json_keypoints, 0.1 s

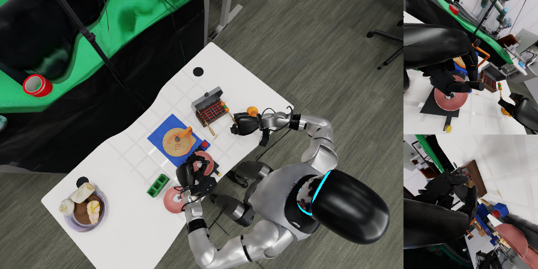R 282 -182 86, 55 -23 -81, 34 94 -4, 11, tips -8 78 126, 2 99 123, -44 51 62. L 289 64 177, -25 -79 -56, -83 47 -30, 14, tips -14 -77 124, -12 -99 123, -52 -48 59. Camera 248 129 950, 15 -19 -97, -80 -61 0
{"right": {"points": [216.2, -154.4, 182.8, 276.5, -196.3, 86.7, 286.9, -167.2, 85.5], "thumb": [-7.9, 77.9, 125.6], "index": [2.0, 98.9, 123.5], "middle": [-43.7, 50.5, 62.1]}, "left": {"points": [318.5, 158.7, 243.9, 274.8, 71.5, 171.9, 302.9, 55.6, 182.1], "thumb": [-13.9, -76.8, 124.2], "index": [-11.7, -99.2, 123.1], "middle": [-51.7, -47.5, 58.5]}}

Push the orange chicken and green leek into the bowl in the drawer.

{"right": {"points": [217.6, -158.5, 185.9, 280.1, -197.3, 90.5, 287.0, -178.6, 89.5]}, "left": {"points": [318.4, 158.5, 243.7, 280.3, 68.1, 173.8, 296.9, 58.7, 179.8], "index": [-11.8, -99.5, 123.2]}}
